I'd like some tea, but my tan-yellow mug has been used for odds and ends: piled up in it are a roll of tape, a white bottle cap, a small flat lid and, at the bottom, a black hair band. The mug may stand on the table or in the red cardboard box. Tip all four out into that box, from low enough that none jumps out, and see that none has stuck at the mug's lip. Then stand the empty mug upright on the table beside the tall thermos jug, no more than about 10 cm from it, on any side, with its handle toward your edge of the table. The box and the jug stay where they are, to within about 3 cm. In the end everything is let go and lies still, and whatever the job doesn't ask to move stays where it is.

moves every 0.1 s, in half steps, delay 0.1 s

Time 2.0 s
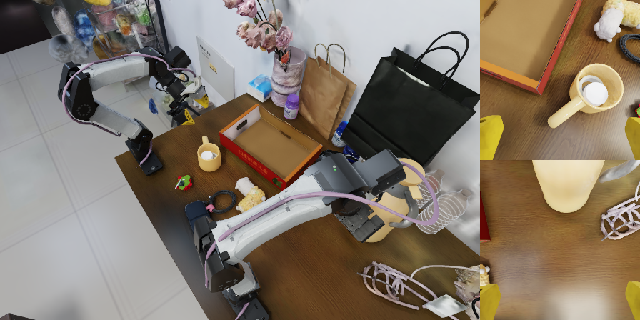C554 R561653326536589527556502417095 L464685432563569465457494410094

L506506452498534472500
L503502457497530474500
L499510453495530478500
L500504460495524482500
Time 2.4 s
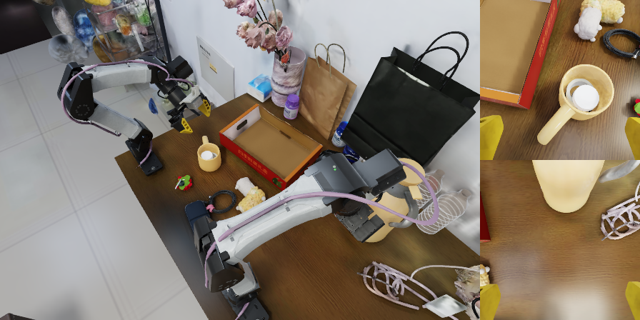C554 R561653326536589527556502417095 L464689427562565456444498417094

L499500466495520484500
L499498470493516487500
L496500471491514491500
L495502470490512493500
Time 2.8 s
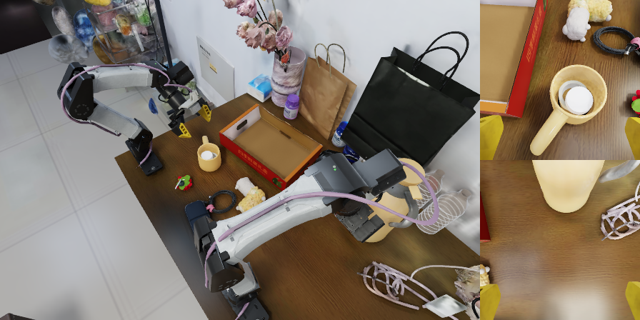C554 R561653326536589527556502417095 L464692424561562452437501422094

L495502470490512493500
L493504470489512495500
L495500473489510495500
L498496477489508495500
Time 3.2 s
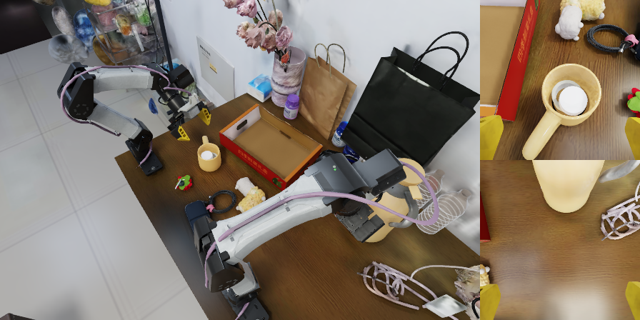C554 R561653326536589527556502417095 L463694422560562449435501424094

L499492479489506495500
L500490482489506495500
L498490481491506496500
L497490483491506496500
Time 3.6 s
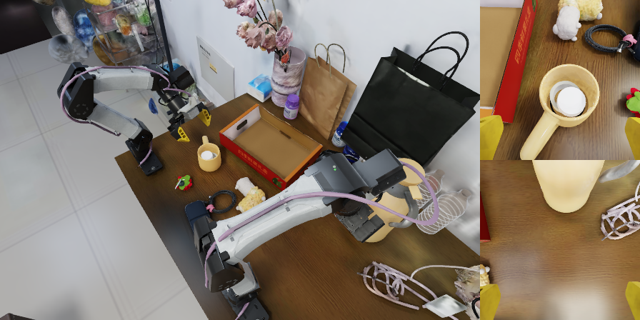C554 R561653326536589527556502417095 L463694421560561448434501425094

L496492485491504496500
L496496489494502499500
L497498492
hold
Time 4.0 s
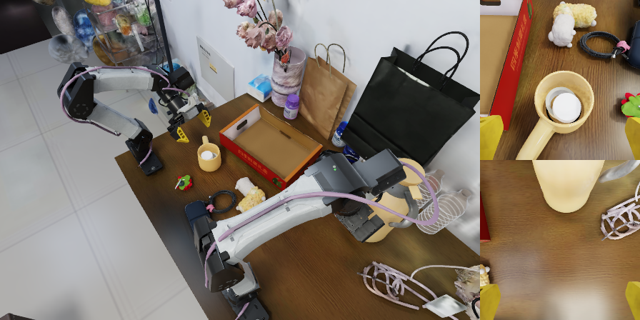C554 R561653326536589527556502417095 L463693419560558445432500426094

hold
hold
hold
hold
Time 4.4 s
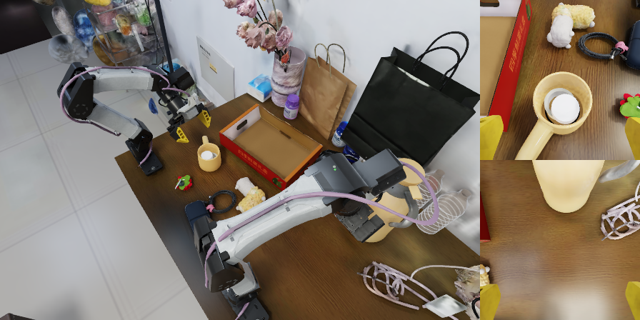C554 R561653326536589527556502417095 L463693419560558444432500427094

hold
hold
hold
hold
L510524494500508500500
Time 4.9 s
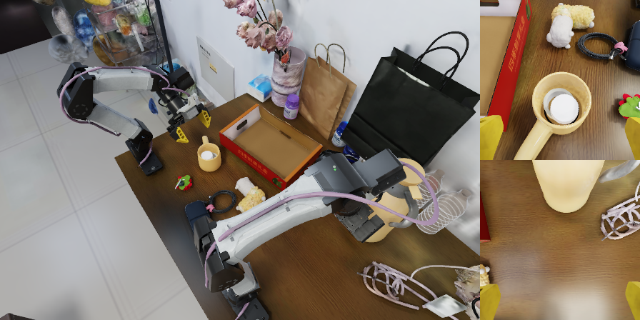C554 R561653326536589527556502417095 L462693419560558444432499426094

L523546485500516500500
L532568480500524500500
L538568483502524496500
L532546494504516491500
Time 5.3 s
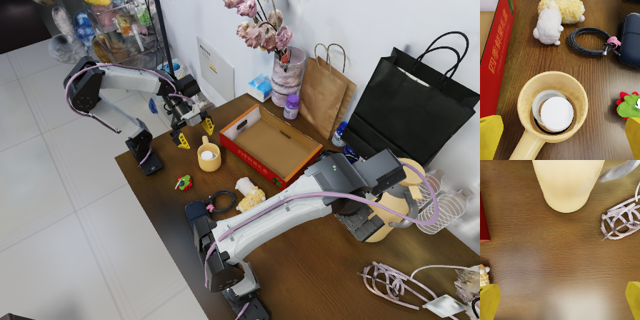C554 R561653326536589527556502417095 L464700415552558437426494433094

L529528496509510487500
L526522497509504487500
L521528493504502491500
L521532493
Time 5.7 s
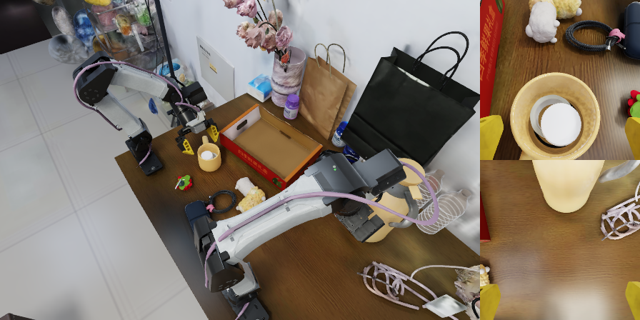C554 R561653326536589527556502417095 L467706413550558435422497438094

L519524498
L518520500
L515520501
L513522500
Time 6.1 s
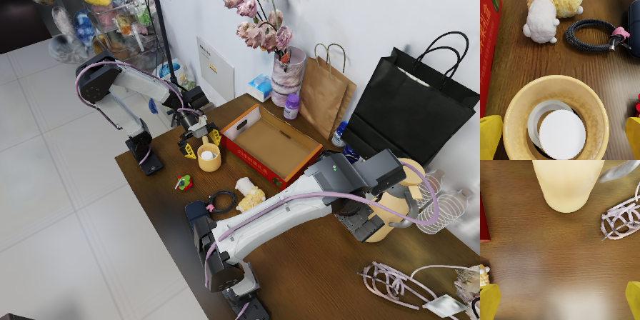C554 R561653326536589527556502417095 L469709411550557435422498438094

L513520502
L513520502
L513522502
L511524501504498500500
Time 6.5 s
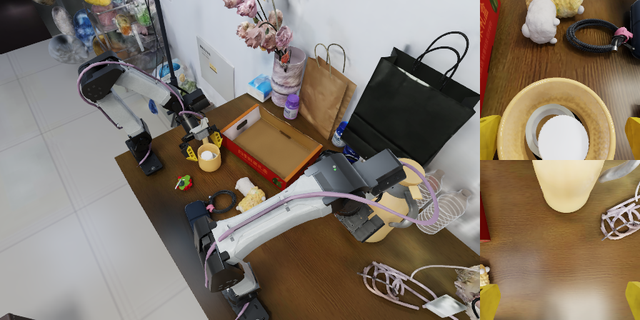C554 R561653326536589527556502417095 L470711410550556434422498438094

L509518504506496501500
L508514506506496501500
L507510508507496499500
L506510510507498499500
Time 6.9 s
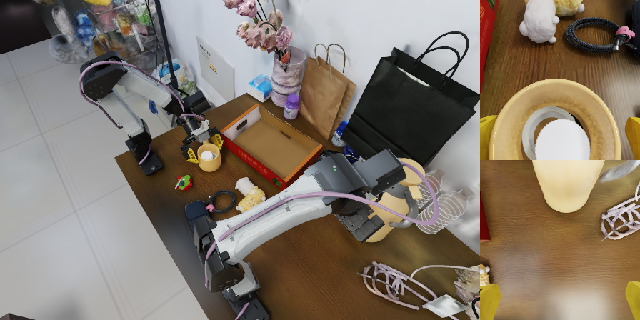C554 R561653326536589527556502417095 L471712409550556434422497438094

L504510509507498499500
L504510509505498498500
L503508508
L502508505
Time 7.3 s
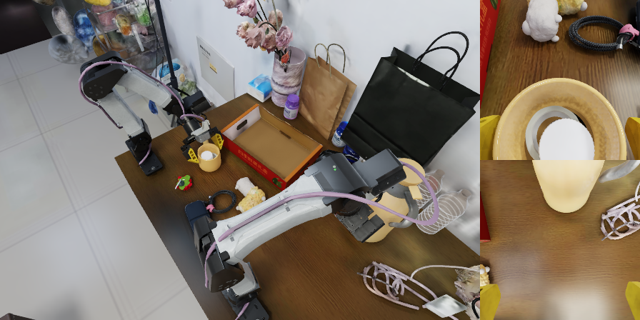C554 R561653326536589527556502417095 L471712410551557435422499437094

L500504504
hold
hold
hold
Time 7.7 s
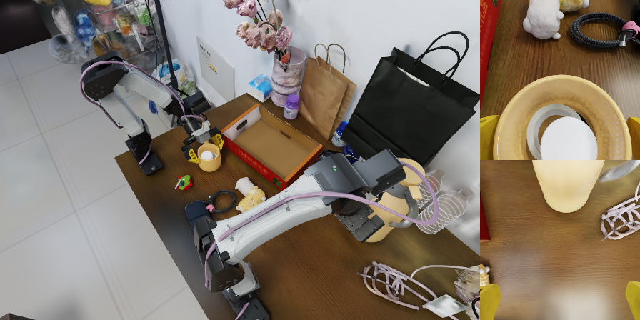C554 R561653326536589527556502417095 L472713410551558436422499437094

L500500500500500500473
L500500500500500500473
L500500500500500500485
L500500500499500502486
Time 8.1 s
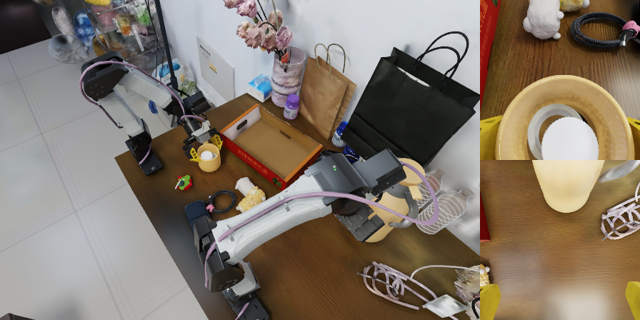C554 R561653326536589527556502417095 L472713410551558436422499437083

L500500500499500502486
L495488497498500504490
L489476495496500507490
L485460499499498515490
L485444504504494520490
L507416521518490513490
L527392536530486504490
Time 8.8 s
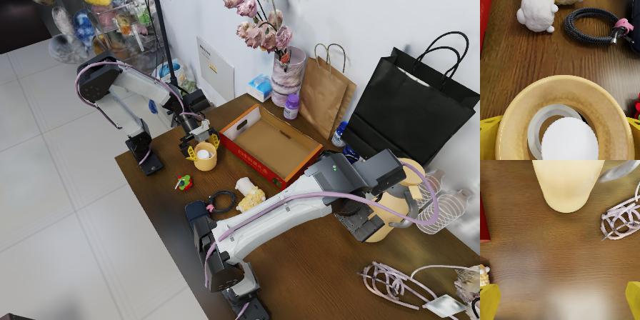C554 R561653326536589527556502417095 L469710410547563438424493436082

L545386545539484497490
L552392548543482495490
L552414553543478499490
L554430558543476499490
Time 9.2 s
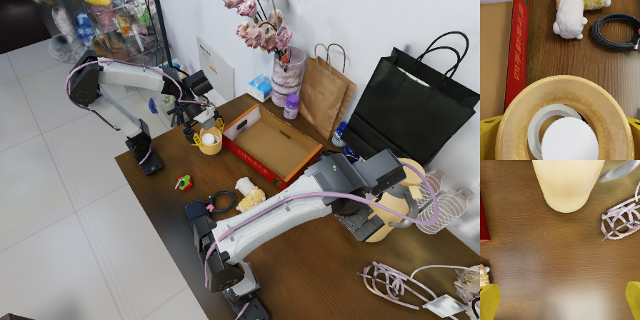C554 R561653326536589527556502417095 L475696417550574455428507431082

L557442560544474497490
L563448562544474497490
L567450562546472494490
L573446565546472492490
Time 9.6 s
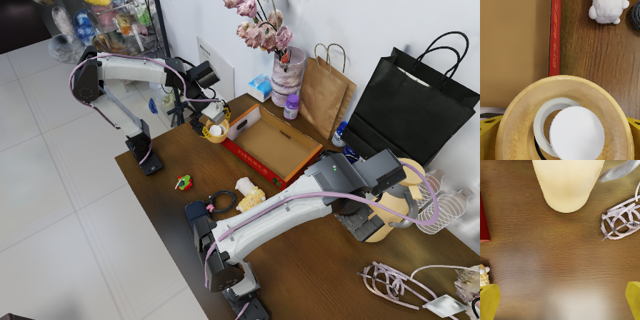C554 R561653326536589527556502417095 L482691424549584476434519428082

L574446566548472488490
L579446566549472486490
L580448564550472485490
L582448563552472481490
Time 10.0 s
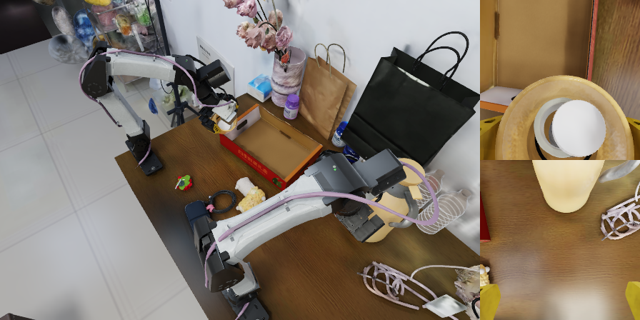C554 R561653326536589527556502417095 L489690432546589499439531428082

L585448562555474480490
L584446560554476478490
L571442551541480476490
L567442545539482475490
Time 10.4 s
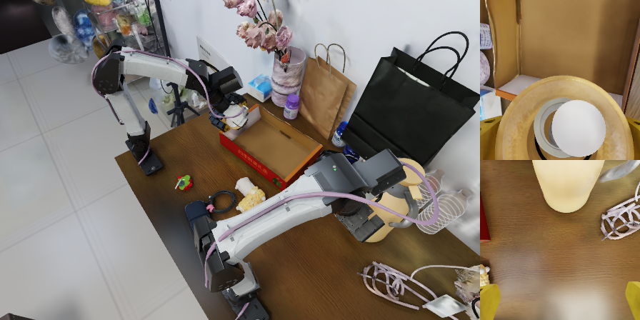C554 R561653326536589527556502417095 L496692437542588521441545432082

L563442540538484477490
L565444535538486477490
L557444528529490477490
L550444525525492477490
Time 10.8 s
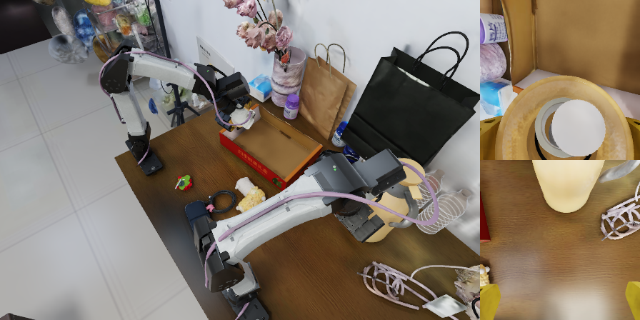C554 R561653326536589527556502417095 L500693440541585534443553437082

L547444519522494478490
L547448512521496479490
L550454507521496481490
L548454506519496480490
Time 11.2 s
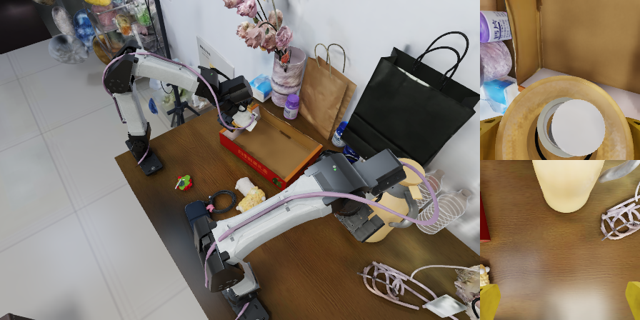C554 R561653326536589527556502417095 L502694441540583539443556440082

L545450509517496479490
L541446512515496478490
L538442514514496476490
L538442514514496476490
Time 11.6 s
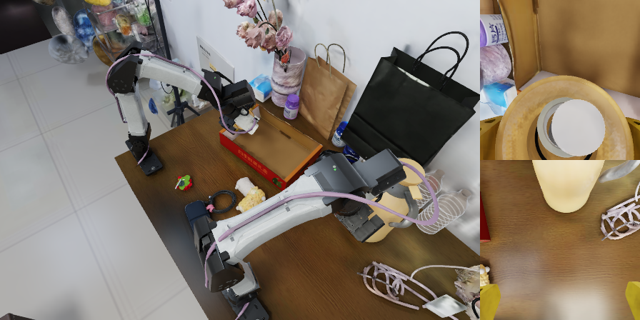C554 R561653326536589527556502417095 L503696440539582541441557442082

L536442513513496478490
L534444512513494478490
L530450511510496480490
L522462509508496484490
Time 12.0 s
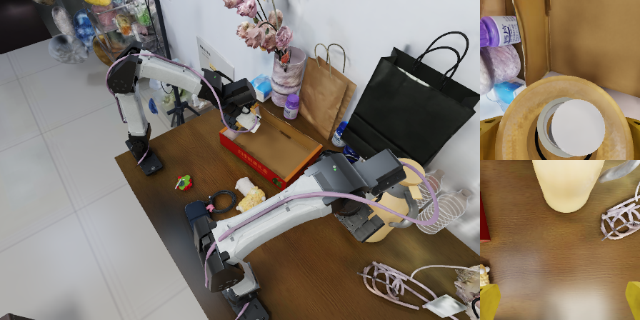C554 R561653326536589527556502417095 L506693441543579544444561444082

L511478505504498491490
L501488503
L498492499
L499494497
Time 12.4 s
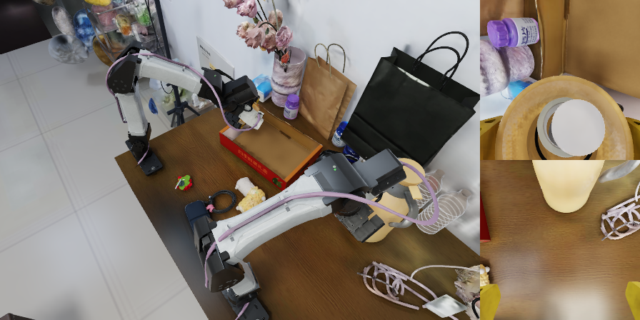C554 R561653326536589527556502417095 L508690442545576547448565445082

L499494497
L499494497
L498494499
L500494500
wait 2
